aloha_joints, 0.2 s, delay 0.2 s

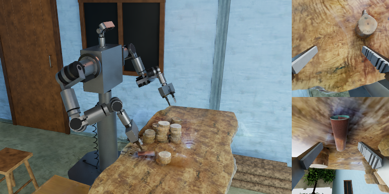R joints 121 -71 57 96 27 -85 15, 451 -400 70, 44 17 -88, -35 94 0, 62. L joints -112 -86 146 -110 -1 96 -40, 475 237 117, 48 -16 -86, -31 -95 0, 78. Camera 946 -1678 880, -32 88 -34, 94 34 0
[-1.957, -1.509, 2.551, -1.920, -0.019, 1.669, -0.703, 1.00, 2.119, -1.242, 0.989, 1.680, 0.465, -1.482, 0.258, 0.79]

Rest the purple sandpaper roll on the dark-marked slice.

[-1.957, -1.509, 2.551, -1.920, -0.019, 1.669, -0.703, 1.00, 2.120, -1.254, 0.983, 1.636, 0.458, -1.449, 0.244, 0.79]
